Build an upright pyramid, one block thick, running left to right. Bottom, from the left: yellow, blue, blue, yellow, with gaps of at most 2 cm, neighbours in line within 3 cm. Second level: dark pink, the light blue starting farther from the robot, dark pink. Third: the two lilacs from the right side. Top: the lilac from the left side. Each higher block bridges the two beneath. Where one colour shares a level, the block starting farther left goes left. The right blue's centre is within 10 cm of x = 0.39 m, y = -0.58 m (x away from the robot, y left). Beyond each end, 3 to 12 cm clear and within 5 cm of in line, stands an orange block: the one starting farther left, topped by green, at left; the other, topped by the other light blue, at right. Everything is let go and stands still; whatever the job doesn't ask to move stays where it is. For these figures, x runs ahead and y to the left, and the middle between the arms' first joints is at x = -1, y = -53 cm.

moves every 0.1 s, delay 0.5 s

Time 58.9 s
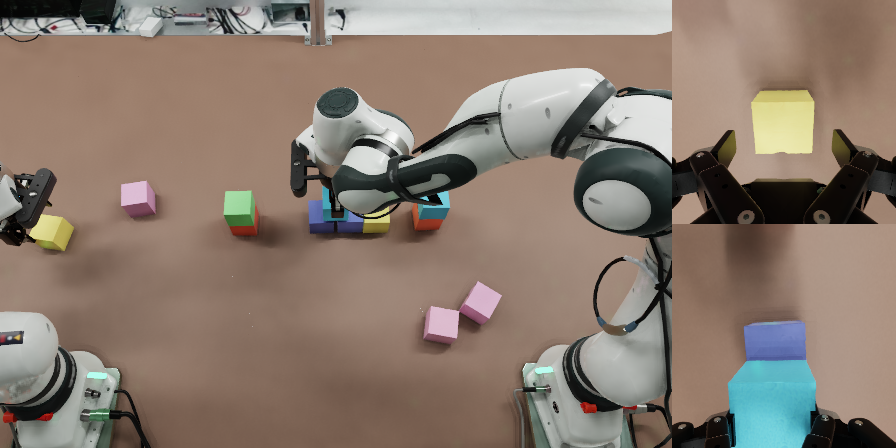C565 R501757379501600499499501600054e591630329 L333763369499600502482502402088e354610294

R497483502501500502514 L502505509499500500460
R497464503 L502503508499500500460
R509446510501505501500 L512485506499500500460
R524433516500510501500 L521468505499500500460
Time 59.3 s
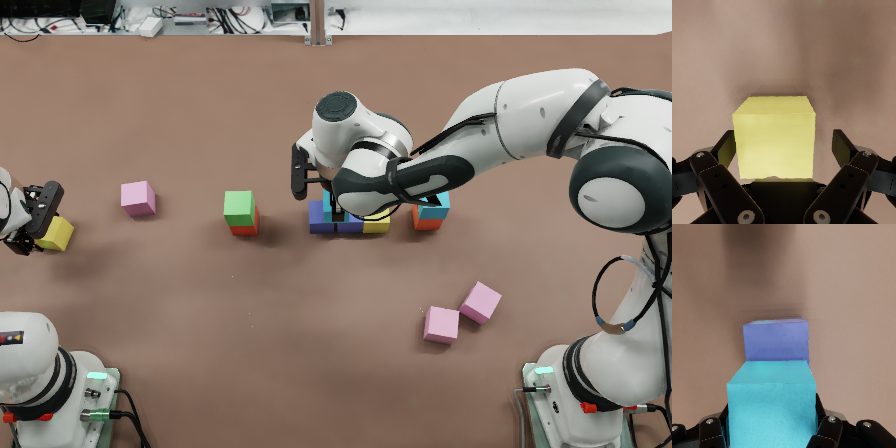C565 R501758379502600499499501600081e590631329 L332772368500600500482500402077e353612303

R545447527500518501500 L536445505499499500460
R560467536500523501500 L548424506
R568494540499526501500 L561416505501497500490
R571514540499527501500 L569417503502497501490
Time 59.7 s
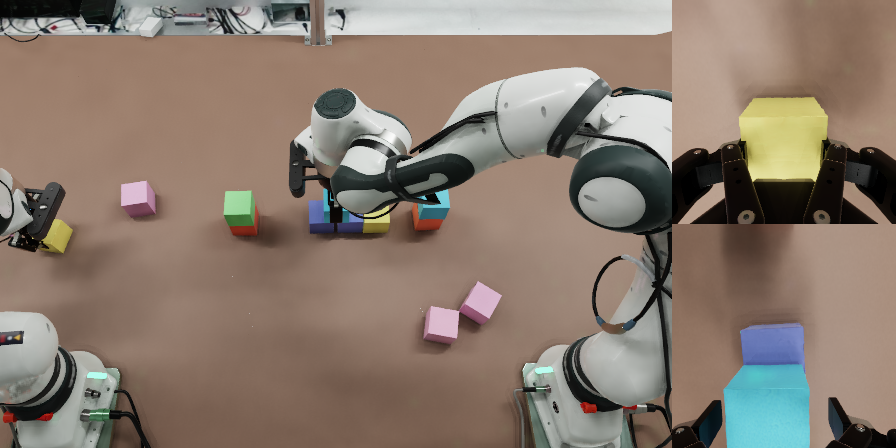C565 R500751382501600500501500600088e593628328 L332771369500600500482500402058e354611301

R565526536499521501500 L578431501502496501490
R556530532500516502500 L585444501501495501490
R540533524499510503500 L591458502500495500490
R528535518499506504500 L594465504499495499490
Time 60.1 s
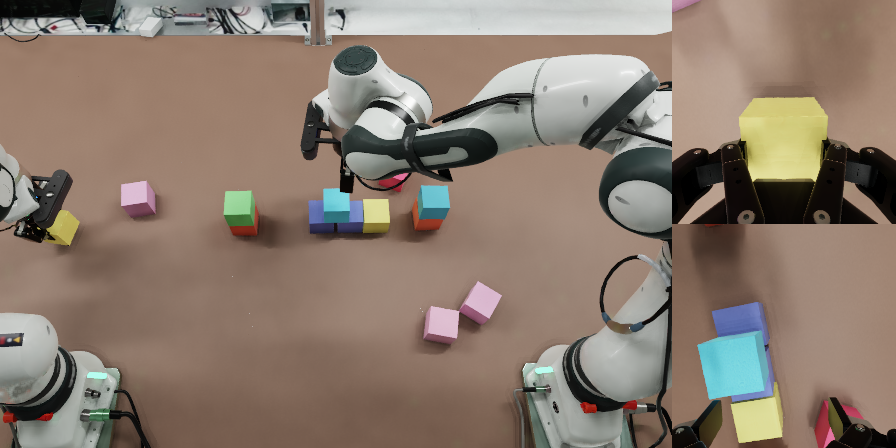C565 R513740393501600501519499598088e598625326 L343758371501600498482498402058e356610290

R515533511500503504500 L595469505499495499490
R508529507500500503500 L595471506498494499490
R504518503 L596472507498494499490
R502509501 L597474508497494498490
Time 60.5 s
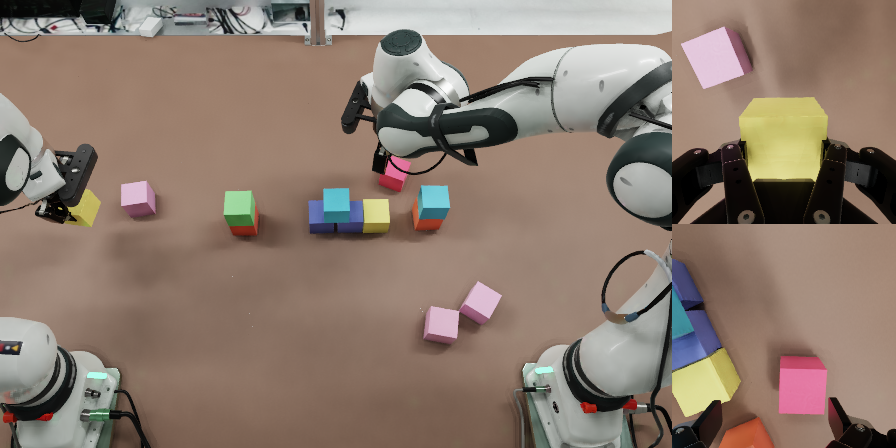C565 R534750407503600500538499592088e602625329 L370739372499600501485501401058e360610271

R501502502502498502500 L598476509496494498490
R501499503502498502500 L599477509495494499490
R502499502502498501500 L600477509495494499490
R502499502502498501500 L601477509495494499490
